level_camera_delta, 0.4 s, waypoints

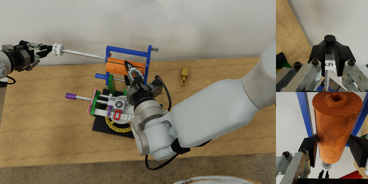R -38 757 422, -33 34 88, -8 92 -39, 48. L -302 765 505, 41 63 66, 13 -76 64, 16. Camera 1214, 0 91 41, 100 0 0

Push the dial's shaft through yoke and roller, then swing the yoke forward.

R502504509500500500455 L500501500500500500484
